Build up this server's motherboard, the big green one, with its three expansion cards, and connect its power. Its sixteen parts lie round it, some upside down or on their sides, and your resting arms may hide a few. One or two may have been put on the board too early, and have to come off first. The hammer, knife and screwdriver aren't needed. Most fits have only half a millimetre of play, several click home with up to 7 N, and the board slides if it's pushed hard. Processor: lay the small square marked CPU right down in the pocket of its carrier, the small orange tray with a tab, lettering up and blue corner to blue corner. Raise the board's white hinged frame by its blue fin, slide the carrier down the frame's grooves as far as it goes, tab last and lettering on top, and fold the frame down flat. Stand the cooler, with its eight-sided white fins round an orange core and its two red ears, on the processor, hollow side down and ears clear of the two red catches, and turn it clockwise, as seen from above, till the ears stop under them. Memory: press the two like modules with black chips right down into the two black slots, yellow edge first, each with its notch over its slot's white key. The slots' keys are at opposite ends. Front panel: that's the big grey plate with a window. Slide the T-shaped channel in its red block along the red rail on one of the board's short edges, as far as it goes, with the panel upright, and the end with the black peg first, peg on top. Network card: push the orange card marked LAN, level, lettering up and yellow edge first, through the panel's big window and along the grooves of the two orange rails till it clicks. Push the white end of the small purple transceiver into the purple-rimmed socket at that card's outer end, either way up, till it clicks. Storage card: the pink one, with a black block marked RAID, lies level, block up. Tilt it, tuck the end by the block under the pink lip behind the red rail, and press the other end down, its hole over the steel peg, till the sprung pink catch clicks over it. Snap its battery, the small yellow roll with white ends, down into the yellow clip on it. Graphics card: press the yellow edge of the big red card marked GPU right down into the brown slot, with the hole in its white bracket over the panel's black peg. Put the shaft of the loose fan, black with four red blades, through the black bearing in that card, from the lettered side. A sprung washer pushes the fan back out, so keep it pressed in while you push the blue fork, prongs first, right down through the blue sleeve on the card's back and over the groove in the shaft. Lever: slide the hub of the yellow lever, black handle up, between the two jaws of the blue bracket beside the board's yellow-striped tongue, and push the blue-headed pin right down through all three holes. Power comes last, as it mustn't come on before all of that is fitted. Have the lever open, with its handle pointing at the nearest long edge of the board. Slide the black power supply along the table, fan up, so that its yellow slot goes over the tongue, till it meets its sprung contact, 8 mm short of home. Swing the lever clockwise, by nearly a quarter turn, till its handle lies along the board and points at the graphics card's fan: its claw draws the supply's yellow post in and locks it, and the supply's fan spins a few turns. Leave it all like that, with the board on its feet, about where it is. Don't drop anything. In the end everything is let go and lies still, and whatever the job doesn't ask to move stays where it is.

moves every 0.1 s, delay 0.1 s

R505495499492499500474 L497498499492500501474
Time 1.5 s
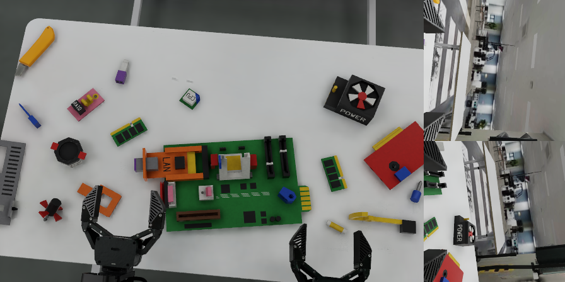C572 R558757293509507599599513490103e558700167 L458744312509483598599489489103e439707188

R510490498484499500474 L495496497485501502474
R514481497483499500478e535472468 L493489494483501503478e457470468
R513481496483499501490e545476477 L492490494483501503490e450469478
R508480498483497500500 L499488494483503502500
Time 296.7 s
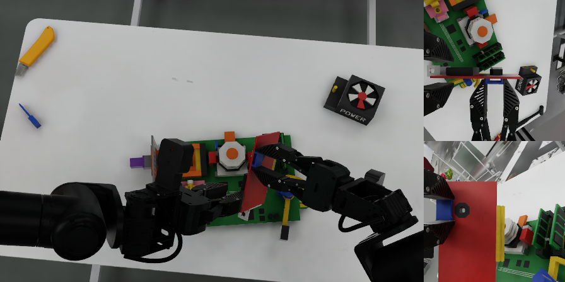C572 R521741318423544547482555419030e601704208 L509745302560573533578456455030e393659272

hold
hold
hold
L508511505
L515519509
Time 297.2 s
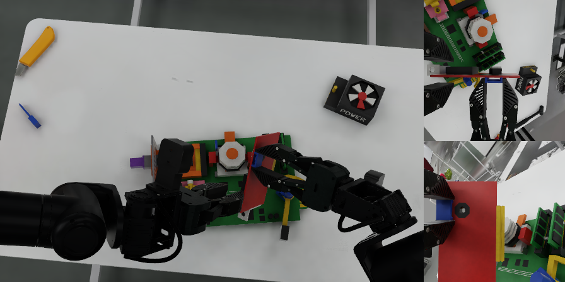C572 R521741318424544547482555418030e600704208 L509746302560573533578457455030e394660272

L516518508
L513514506500500499500
L511512505
L510511504
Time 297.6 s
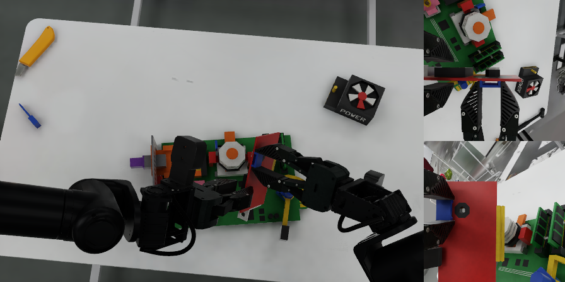C572 R521741318424544547482555418030e600704208 L514752306560573534578456455030e400664277

L509508504
L507506503
L506506502
L504503501
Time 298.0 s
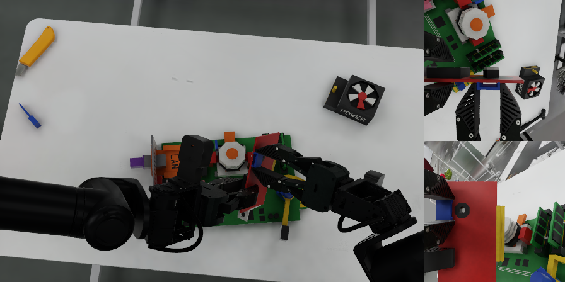C572 R521741318424544547482555418030e600704208 L517756307560573534578457455030e403666279

L505503501500499500500
L506504502
L506505501
L504503501
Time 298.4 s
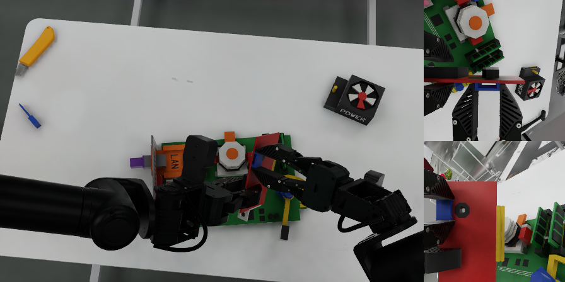C572 R521741318424544547482555418030e600704208 L518757308560573534578457455030e405667279

L503501500
L502500500
L502499500500500499478
L502499499500500499478
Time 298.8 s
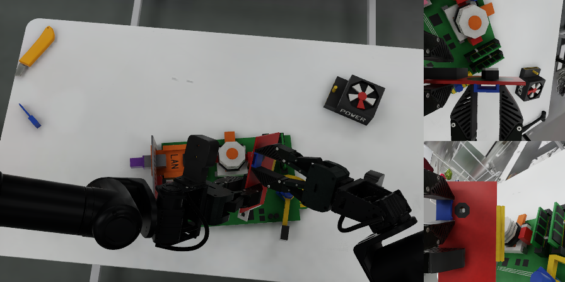C572 R521741318424544547482555418030e600704208 L519758308560573534578457455028e406668280

L501500499500501499483
L500500500500500500490
L500500500500500500490
L500500500500500500490
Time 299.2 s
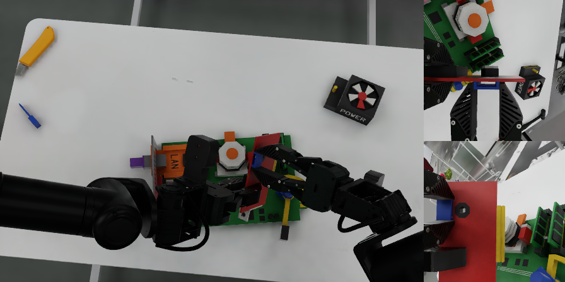C572 R521742318424544547482555418030e600704208 L519758308560572534578456455019e406668280

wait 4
R500500500499500501514
R500500500499500501513
R500500500500500500510
hold
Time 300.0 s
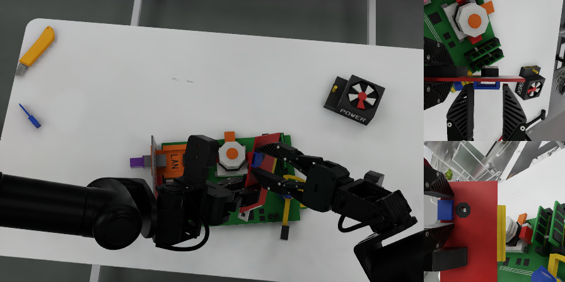C572 R521742318423544547481554418039e600704208 L519758308560572534578456455019e406668280

hold
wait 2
R511493493
R523486486
R521490488
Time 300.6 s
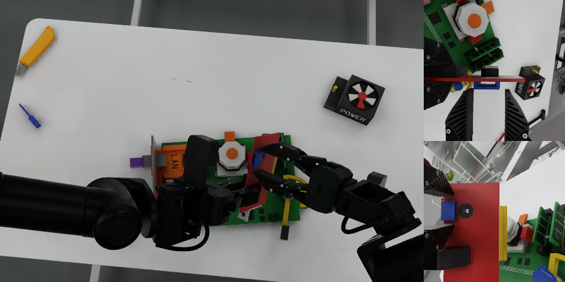C572 R523739317423543547481554418041e601703206 L519758308560572534578456455019e406668280

R521491487e500497480 L495500499500504503490
R524487483e498497475 L490501497500509507490
R528486485 L488499500501509507490
R516492491 L486499501502511508490
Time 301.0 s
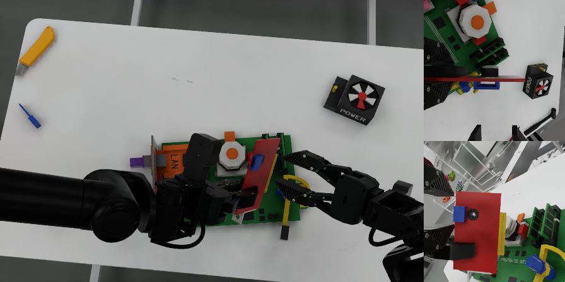C572 R532734311423543547481554418041e603701199 L517758307559576529576460449019e406665281

R506499496e491504493 L482501499501513510490
R500501498e485509495 L481500501501514511490
L482499502501514511490
L483499501502514511490
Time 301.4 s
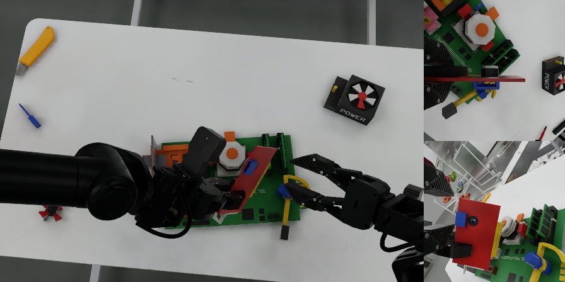C572 R535733310423544547481555418041e601701195 L510759305552583519570471435019e406657284

L482499500502513510490
Re486508497 L482500499501514510490
Re483509497 L482501500501514511490
L483500501502514511490
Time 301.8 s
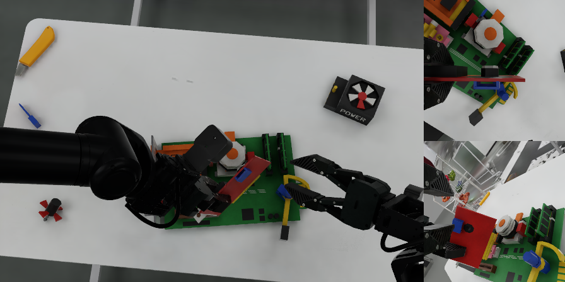C572 R535733309423544547481554418041e599702195 L502759304542590510559481421019e409650287

L482500500501514511490e512490508
L482500499501514511490e512491507
Re485507498 L484499501501514510490
Re483508498 L485499500501515510490
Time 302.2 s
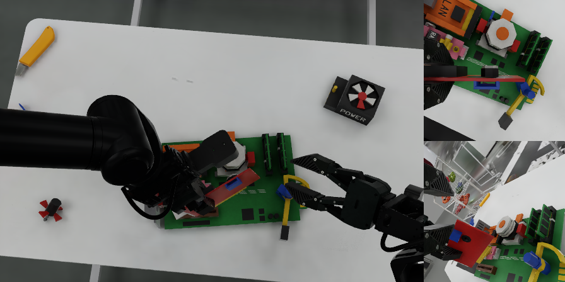C572 R535733310423544547481554418041e597703195 L495760302528596503544490411019e414645291

L482501500502514511490
L482501499502514511490
L482501499501515511490
L482501499501515511490
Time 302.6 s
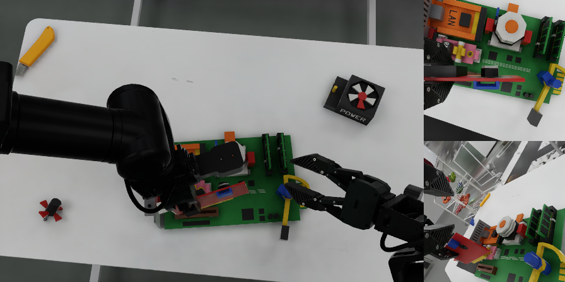C572 R535733310423544547481554418041e594705194 L487760301514599500525496403019e421640294

Re486506499 L483501499501513510490
Re486506499 L489501499500508507490
L495505499500504503490
L497509501
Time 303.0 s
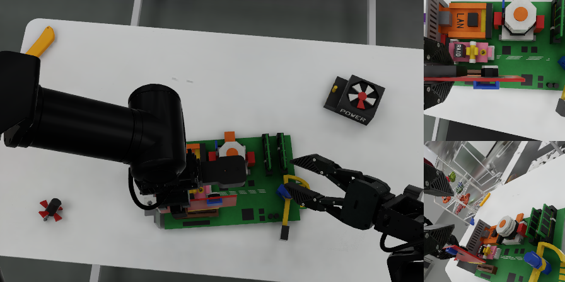C572 R535733310423544547481554418041e591706194 L482760301502600499510499401019e427637296

L497510500500501501490
L498509499
Re491504499 L499508500500501501490
Re491503499 L498509499500502502490
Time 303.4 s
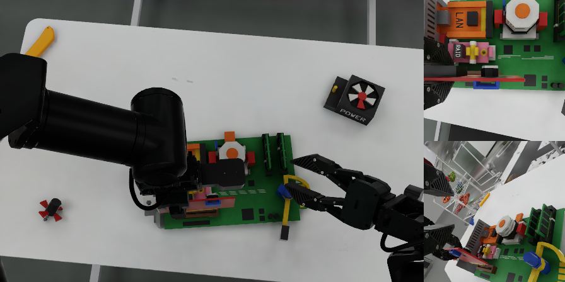C572 R535733309423544547481554418041e591706194 L481763301501600499509499400019e429639296

L498509499
L499506499e500507500
L499503500
hold
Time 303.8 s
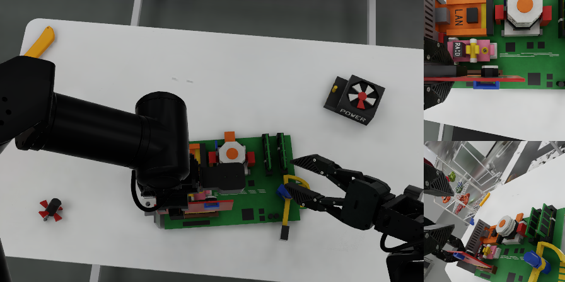C572 R535733309423544547481554418041e589707194 L481766300499600499507499400019e430641297

hold
hold
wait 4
L500501501501500501490
L500505500
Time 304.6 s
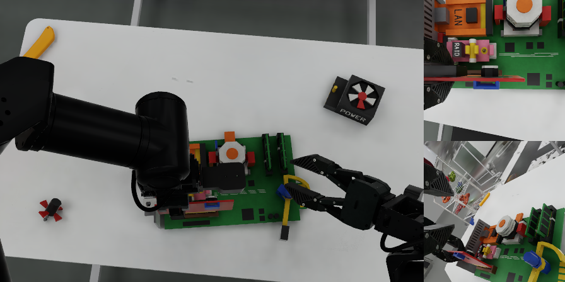C572 R535733309423544547481554418041e589707194 L481766301499600500507500400019e430642297

L501508499
L500510499
L499509500
L499507498
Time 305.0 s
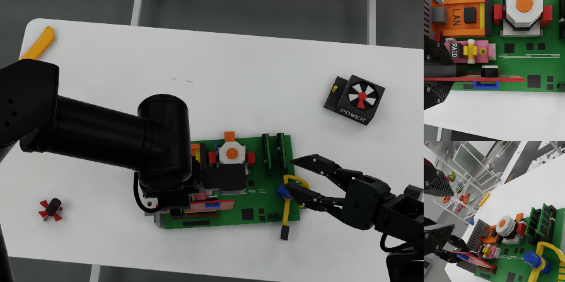C572 R535733309423544547481554418041e589707194 L481769301499600500507500400019e431643297

L499506499
L499507500
L498507499
L498506498
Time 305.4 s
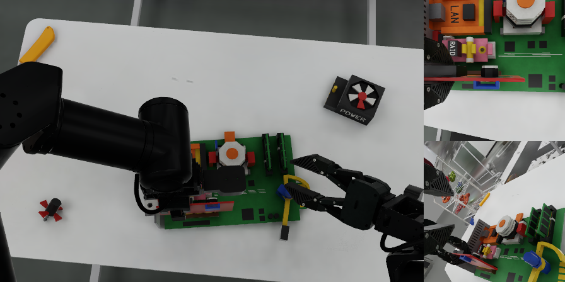C572 R535733309423544547481554418041e589707194 L481771301499600500507500400019e431645297

L498503498
L498502498
L498502498
L498502498
L498502498
L498502498
L498502498
L498502498
L499501499
L500500500
L499500500500500500514
L500500500500500500509
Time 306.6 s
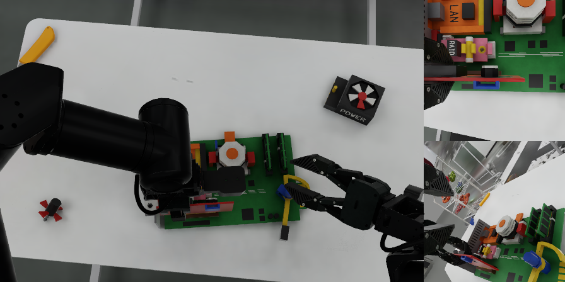C572 R535733309423544547481554418041e589707194 L481772301499600500507500400019e431645297

L499501500500500500506
L499501500
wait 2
L499483500
L500465500
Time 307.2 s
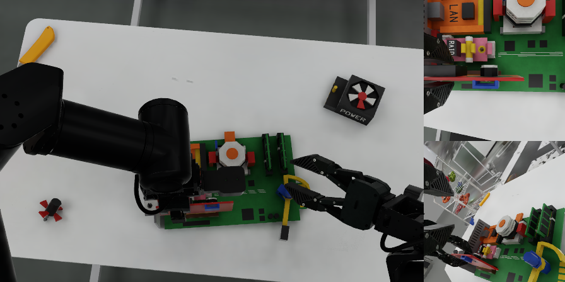C572 R535733309423544547481554418041e589707194 L481771300499600499507500400027e430644297

L497455502499498496500
L493455503498496493500
L478471503497493491511
L471486503497492489511
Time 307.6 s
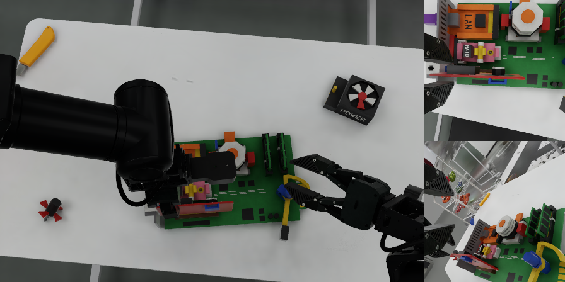C572 R535733309423544547481554418041e589707194 L478756301505600497512496401028e420635293

L471496500497493492508
L471500499497494494500
L469502500497494493500e460510469
L463505500496493493500e458512464
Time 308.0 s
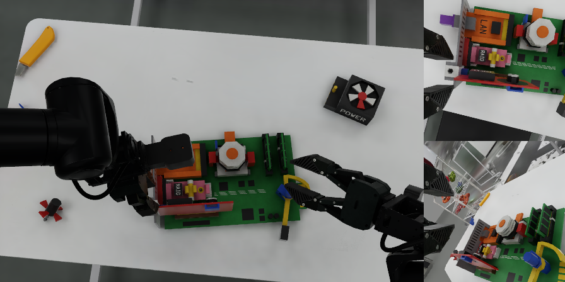C572 R535733309423544547481554418041e589707194 L466754302518598494520490402037e402634282

L466507498496494493500
L466508500497494493500
L464508502498494494500
L463509502498494494500
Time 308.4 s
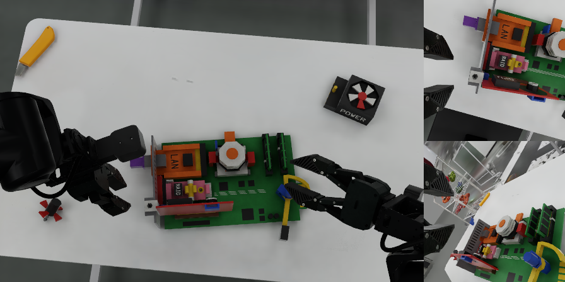C572 R535733309423544547481554418041e589707194 L452756302528595491526483405037e388639269

L464509502497494494500
L464510502497494495500
L464510503498495495500
L463510502498495495500
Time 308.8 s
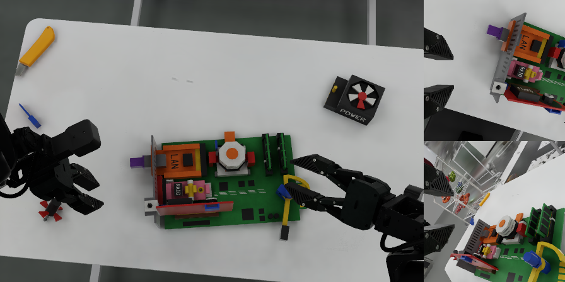C572 R535733309423544547481554418041e589707194 L438759303537592490531477408037e381642258

L463511500497494495500
L463511501497494495500
L462511501497494495500
L462511501497495495500e498511494
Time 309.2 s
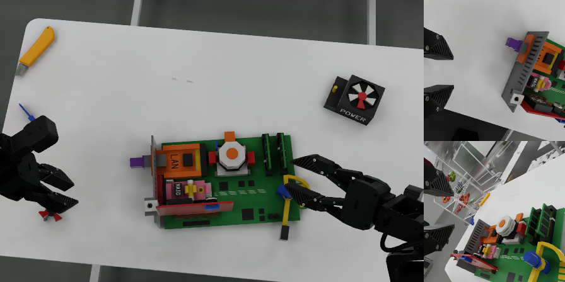C572 R535733309423544547481554418041e589707194 L425763304546588490535471411037e378645253

L463510500497494494500e500511498
L466509502498494495500
L470508501498496497500
L478507499498497497500
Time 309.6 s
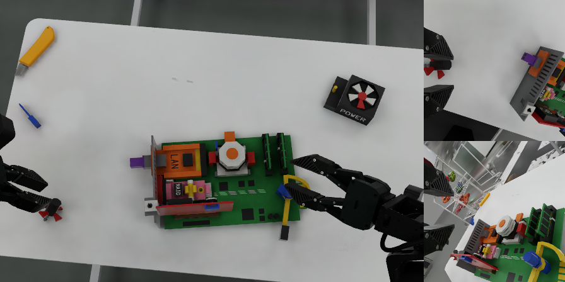C572 R535733309423544547481554418041e589707194 L411766305554584490539465414037e379649252

L486505499498498498500
L493509498
L500511499499499499500
L502511498
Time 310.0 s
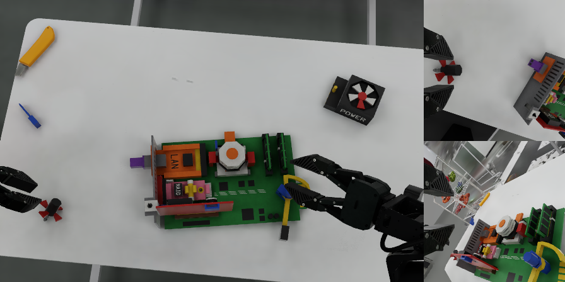C572 R535733309423544547481554418041e589707194 L406768305556582490540463416037e380651255

L500510497
L501508499500500499500
L501508499
L501508499499499499500
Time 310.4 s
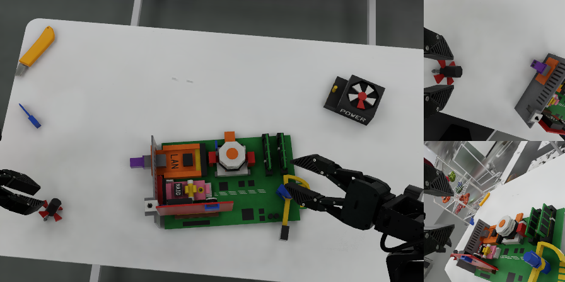C572 R535733309423544547481554418041e589707194 L407772304557581490540462417037e381653257

L502506500
L501504500
hold
hold
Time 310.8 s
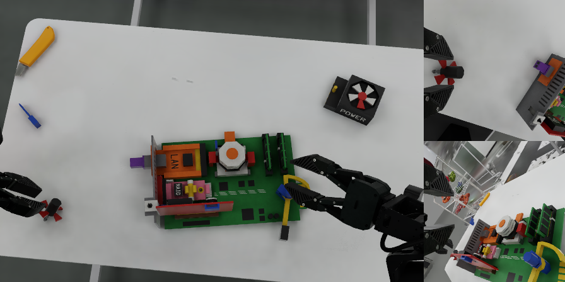C572 R535733309423544547481554418041e589707194 L407774304558581490540461417037e383655259

L502499502
L502499502
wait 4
L510512499500501500500
L519523497500502501500
L516521494
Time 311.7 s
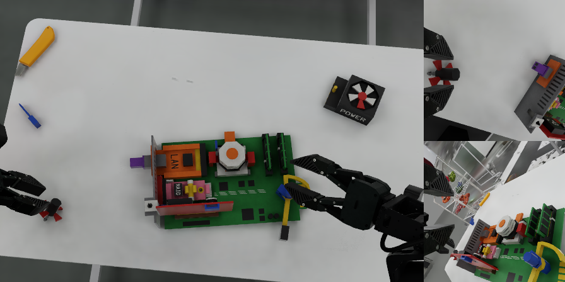C572 R535733309423544547481554418041e589707194 L410777305558581490540462417037e384656260

L508514495
L505512497
L503507498
L500503498
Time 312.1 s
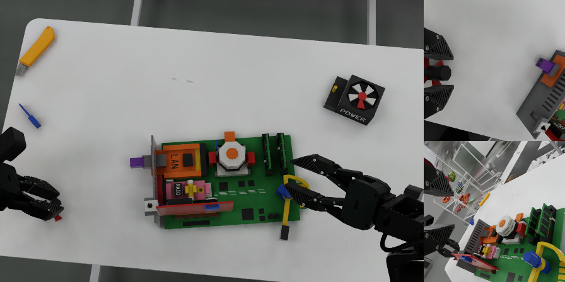C572 R535733309423544547481554418041e589707194 L414782303557581489539461417037e386659263

L498501500500501500473
L498501500500501500473
L499500500500500500480
L499500499500500500489
